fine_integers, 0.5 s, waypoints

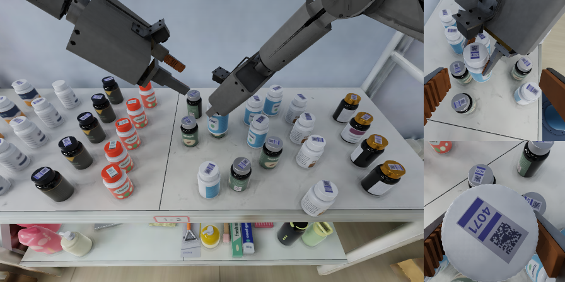R 549 -12 162, 33 46 -82, 81 -58 0, 50. L 503 59 264, 14 -73 -67, -98 -19 0, 66. Base. Head 0 49. Camera 185 1 453, 66 0 -75, 0 -100 0
54882,-1198,16165,-24599,-12620,-7720,5039,50320,5936,26376,19114,-15773,8413,6607,0,0,0,-8,8525

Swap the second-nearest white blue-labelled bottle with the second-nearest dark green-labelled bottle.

53818,287,12447,-24501,-12798,-7674,3642,50324,5933,26376,19113,-15781,8404,6614,0,-1,-5,1,8503
